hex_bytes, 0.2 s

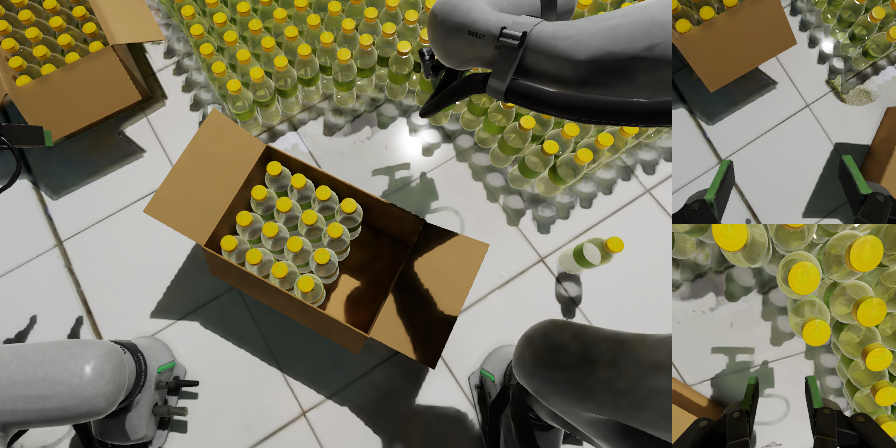R 192 706 494, -1 100 0, 97 1 25, 45. L -486 555 296, 3 90 44, 100 -4 1, 90. Camera 925, -3 96 28, 100 3 0

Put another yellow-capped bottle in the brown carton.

8858B28BA8087FE7E17FE800800800800800800018
